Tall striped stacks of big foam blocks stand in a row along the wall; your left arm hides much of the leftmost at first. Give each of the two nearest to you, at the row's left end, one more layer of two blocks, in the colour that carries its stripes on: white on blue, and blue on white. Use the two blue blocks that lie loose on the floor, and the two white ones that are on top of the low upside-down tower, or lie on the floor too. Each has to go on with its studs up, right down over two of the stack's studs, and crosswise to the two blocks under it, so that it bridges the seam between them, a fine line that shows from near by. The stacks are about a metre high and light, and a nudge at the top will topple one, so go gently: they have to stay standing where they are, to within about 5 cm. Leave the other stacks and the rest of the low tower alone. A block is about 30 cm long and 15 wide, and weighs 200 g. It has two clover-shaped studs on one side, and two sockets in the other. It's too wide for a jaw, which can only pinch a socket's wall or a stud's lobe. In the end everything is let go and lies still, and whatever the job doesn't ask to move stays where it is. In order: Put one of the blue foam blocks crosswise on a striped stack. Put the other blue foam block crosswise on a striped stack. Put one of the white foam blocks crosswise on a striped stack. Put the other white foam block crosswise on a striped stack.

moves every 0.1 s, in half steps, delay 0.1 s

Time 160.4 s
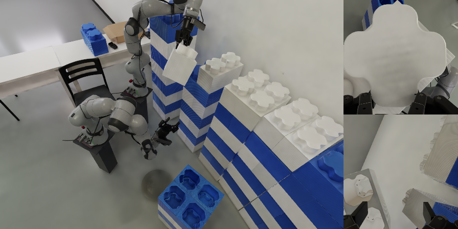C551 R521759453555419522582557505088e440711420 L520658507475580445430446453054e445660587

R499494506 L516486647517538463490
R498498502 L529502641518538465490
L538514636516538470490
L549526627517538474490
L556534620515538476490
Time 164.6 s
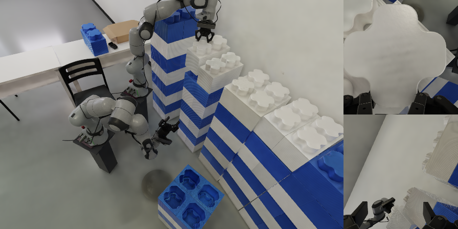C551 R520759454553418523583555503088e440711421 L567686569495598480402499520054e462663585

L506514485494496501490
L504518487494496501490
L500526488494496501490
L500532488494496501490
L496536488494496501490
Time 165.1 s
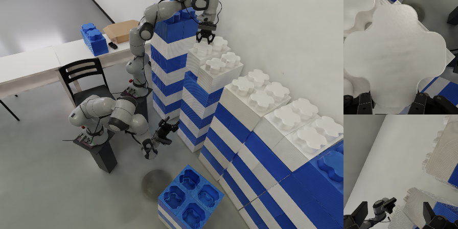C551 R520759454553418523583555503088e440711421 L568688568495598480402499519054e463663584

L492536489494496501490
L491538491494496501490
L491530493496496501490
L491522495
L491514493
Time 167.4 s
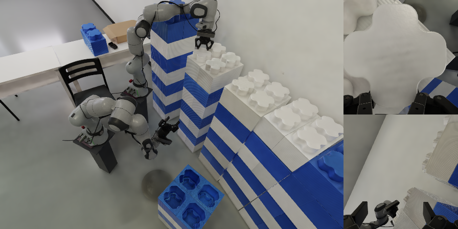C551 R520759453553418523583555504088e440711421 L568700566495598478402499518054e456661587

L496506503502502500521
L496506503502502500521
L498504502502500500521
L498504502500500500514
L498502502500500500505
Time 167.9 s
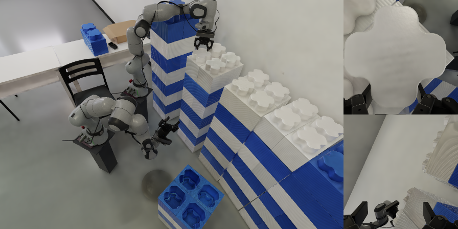C551 R520759453553418523583555504088e440711421 L568700566496598479402500519072e455661587

L500502502
L500502502
hold
hold
hold
hold
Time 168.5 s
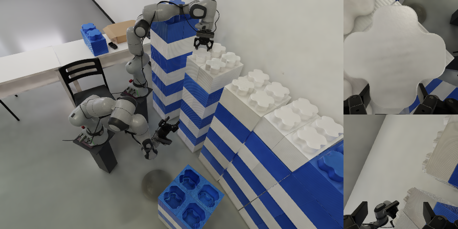C551 R520759453553418523583555504088e440711421 L567700566496598479402500519074e455661588

hold
hold
hold
L503478504
L503454510
L504428516
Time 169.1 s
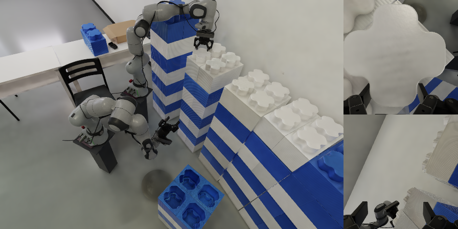C551 R520759453553418523583555504088e440711421 L568700567496598479402500518074e455661588

L505408520
L506400517
L510400513
L497398496504506501500
L485398482510506499500
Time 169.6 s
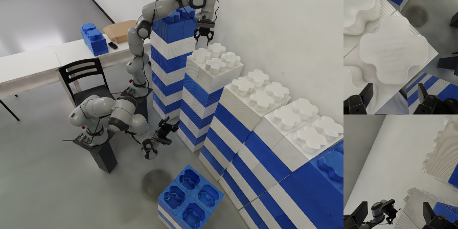C551 R520759453553418523583555504088e440711421 L566684571498597478401502516074e459662586

L472422473506506501514
L464448471501504506514
L472476475499502506511
L485490480497502506500
L491496481499502506500
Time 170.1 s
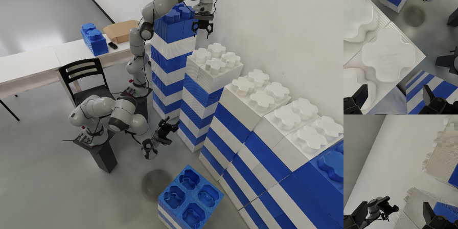C551 R520759453553418523583555504088e440711421 L561673569498598480402502518088e463663585

L492496483499502506500
L494496483
L496496484
L498496488
L501498494
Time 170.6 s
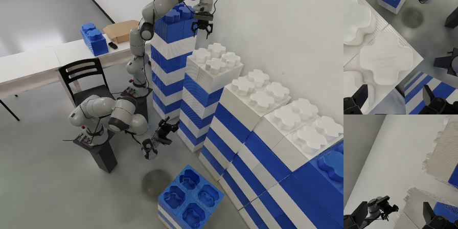C551 R520759453553418523583555504088e440711421 L560672568496598479402500519088e463663584

hold
hold
hold
hold
hold
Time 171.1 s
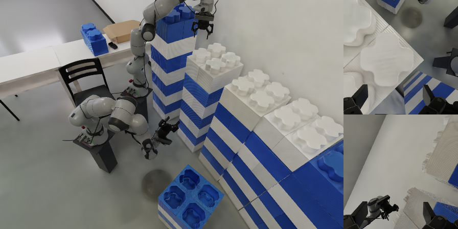C551 R520759453553418523583555504088e440711421 L561672567495598479402499519088e465664583

hold
hold
hold
hold
hold
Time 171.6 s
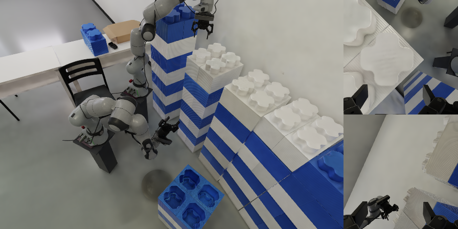C551 R520759453553419523583555503088e440711421 L561672567496598479402500519088e465664583

hold
hold
hold
hold
hold
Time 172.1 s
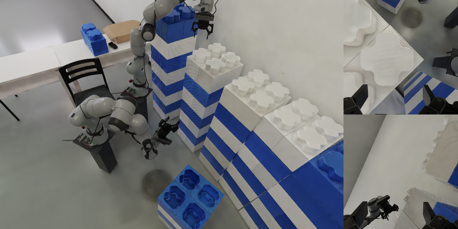C551 R520759453553419523583555503088e440711421 L561672567496598479402500519088e465664583

hold
hold
hold
hold
hold
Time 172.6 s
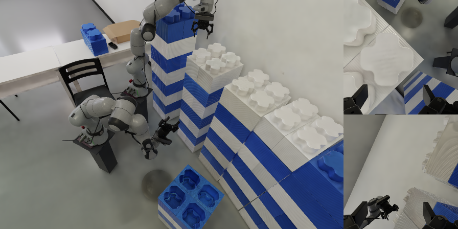C551 R520759453553419523583555503088e440711421 L561672567496598479402500519088e465664583

done
